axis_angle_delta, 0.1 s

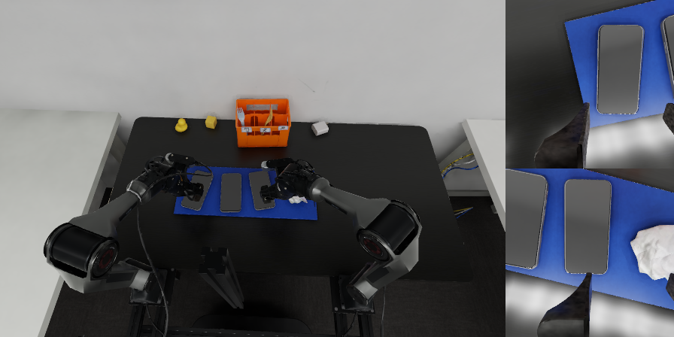R 267 -83 84, 22 6 -97, 22 -97 0, 83. L 268 222 88, 24 -6 -97, -23 -97 1, 84. Camera -112 -9 921, 49 2 -87, 3 -100 0

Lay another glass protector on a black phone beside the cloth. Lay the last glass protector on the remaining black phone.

right position: 0.2 -0.1 0.3; rotation: 0.49 -0.75 -0.45 0.4; gripper: 8.4
left position: -0.1 0.0 -0.1; rotation: -0.76 0.61 0.23 0.3
